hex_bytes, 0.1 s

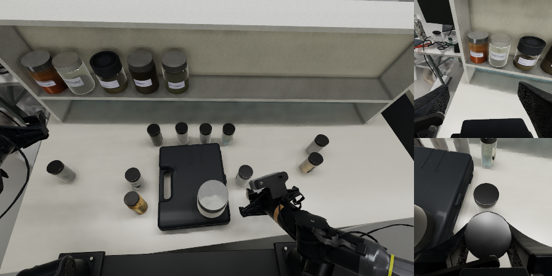R 164 585 180, -22 75 63, 94 -1 34, 42. L -410 385 265, -27 41 87, 96 -1 29, 96. Camera 694, 3 86 52, 100 -3 0

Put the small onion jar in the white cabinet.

87588E7E278E7FE84CFFF800800800800800800081
